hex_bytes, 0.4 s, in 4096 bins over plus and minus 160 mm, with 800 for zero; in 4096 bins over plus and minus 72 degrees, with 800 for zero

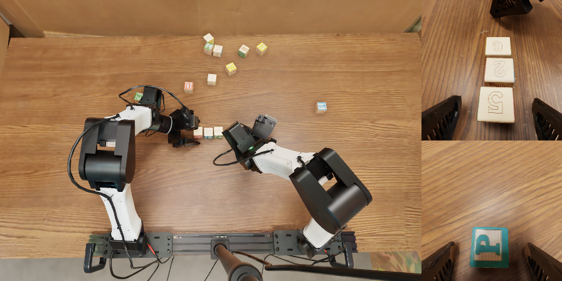R 164 877 318, 32 74 60, 88 0 -47, 70. L -47 871 329, 82 57 1, 2 0 -100, 70. Camera 893, 0 95 32, 100 0 0

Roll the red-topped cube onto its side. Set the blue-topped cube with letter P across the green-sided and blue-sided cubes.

9187B171585B8318514199397A372E85481087341E
